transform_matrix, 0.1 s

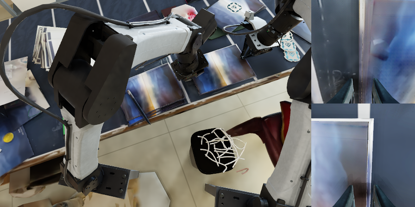R 489 -205 20, -2 28 -96, 48 -84 -25, 22. L 382 -24 18, 12 -20 -97, 49 -84 23, 21. Camera 58 1 562, 34 15 -93, 17 -98 -9
right matrix: 0.875 0.484 -0.016 0.489 0.469 -0.838 0.279 -0.205 0.122 -0.252 -0.960 0.020; gripper: 0.022
left matrix: 0.863 0.490 0.123 0.382 0.505 -0.840 -0.199 -0.024 0.005 0.234 -0.972 0.018; gripper: 0.021

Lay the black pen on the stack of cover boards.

right matrix: 0.871 0.491 0.019 0.498 0.471 -0.846 0.248 -0.218 0.138 -0.208 -0.968 0.031; gripper: 0.021
left matrix: 0.862 0.499 0.089 0.372 0.506 -0.848 -0.159 -0.007 -0.004 0.182 -0.983 0.024
